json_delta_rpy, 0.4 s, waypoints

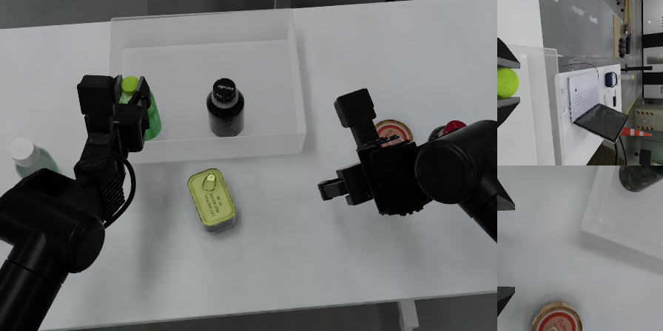R 513 -219 88, 36 11 -93, 30 -95 0, 77. L 665 125 162, 92 -13 -38, -14 -99 0, 30. Camera 156 -32 992, 40 -3 -92, -6 -100 0

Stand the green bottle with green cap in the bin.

{"right": {"position": {"x": 0.1, "y": -0.2, "z": 0.1}, "grip": 0.74}, "left": {"position": {"x": 0.2, "y": -0.6, "z": -5.6}, "rotation": {"roll": 0.0, "pitch": -0.1, "yaw": -0.2}, "grip": 0.13}}
